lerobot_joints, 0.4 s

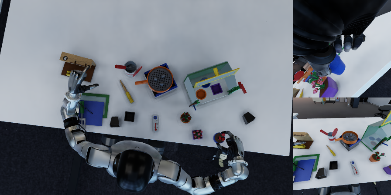R joints 23 -48 -62 7 4 -12 77, 167 -343 91, 17 74 -65, -96 27 5, 44, tips -14 -68 136, -15 -127 133, 0 -81 80, 14 -82 76, 29 -85 72. L joints -5 37 16 33 13 -58 6, 324 253 147, 65 -74 -16, 52 29 80, 88, tips -18 36 135, -21 148 127, -1 80 80, 14 84 74, 31 84 74. Camera 85 -33 1461, 14 3 -99, 20 -98 0
{"right_j1.pos": 22.7, "right_j2.pos": -48.0, "right_j3.pos": -61.9, "right_j4.pos": 6.5, "right_j5.pos": 4.3, "right_j6.pos": -11.8, "right_j7.pos": 76.7, "right_grip.pos": 48, "right_thumb_x.pos": -14.3, "right_thumb_y.pos": -68.4, "right_thumb_z.pos": 135.8, "right_index_x.pos": -14.8, "right_index_y.pos": -126.6, "right_index_z.pos": 132.6, "right_middle_x.pos": -0.1, "right_middle_y.pos": -80.9, "right_middle_z.pos": 80.2, "right_ring_x.pos": 14.2, "right_ring_y.pos": -82.1, "right_ring_z.pos": 75.8, "right_little_x.pos": 29.0, "right_little_y.pos": -84.7, "right_little_z.pos": 72.4, "left_j1.pos": -5.3, "left_j2.pos": 36.8, "left_j3.pos": 15.8, "left_j4.pos": 33.2, "left_j5.pos": 12.6, "left_j6.pos": -58.2, "left_j7.pos": 6.3, "left_grip.pos": 100, "left_thumb_x.pos": -17.6, "left_thumb_y.pos": 36.4, "left_thumb_z.pos": 134.8, "left_index_x.pos": -20.9, "left_index_y.pos": 148.1, "left_index_z.pos": 126.7, "left_middle_x.pos": -0.5, "left_middle_y.pos": 80.4, "left_middle_z.pos": 79.5, "left_ring_x.pos": 14.3, "left_ring_y.pos": 83.6, "left_ring_z.pos": 74.1, "left_little_x.pos": 30.7, "left_little_y.pos": 84.2, "left_little_z.pos": 74.4}

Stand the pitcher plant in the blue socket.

{"right_j1.pos": 34.3, "right_j2.pos": -65.3, "right_j3.pos": -76.5, "right_j4.pos": -5.8, "right_j5.pos": 15.8, "right_j6.pos": 16.2, "right_j7.pos": 78.0, "right_grip.pos": 0, "right_thumb_x.pos": -14.3, "right_thumb_y.pos": -68.3, "right_thumb_z.pos": 135.8, "right_index_x.pos": -14.8, "right_index_y.pos": -126.4, "right_index_z.pos": 132.6, "right_middle_x.pos": -0.1, "right_middle_y.pos": -80.9, "right_middle_z.pos": 80.2, "right_ring_x.pos": 14.2, "right_ring_y.pos": -82.1, "right_ring_z.pos": 75.8, "right_little_x.pos": 29.0, "right_little_y.pos": -84.7, "right_little_z.pos": 72.4, "left_j1.pos": -5.3, "left_j2.pos": 36.8, "left_j3.pos": 15.8, "left_j4.pos": 33.1, "left_j5.pos": 12.6, "left_j6.pos": -58.1, "left_j7.pos": 6.3, "left_grip.pos": 100, "left_thumb_x.pos": -17.6, "left_thumb_y.pos": 36.4, "left_thumb_z.pos": 134.8, "left_index_x.pos": -20.9, "left_index_y.pos": 148.1, "left_index_z.pos": 126.7, "left_middle_x.pos": -0.5, "left_middle_y.pos": 80.4, "left_middle_z.pos": 79.5, "left_ring_x.pos": 14.3, "left_ring_y.pos": 83.6, "left_ring_z.pos": 74.1, "left_little_x.pos": 30.7, "left_little_y.pos": 84.2, "left_little_z.pos": 74.4}
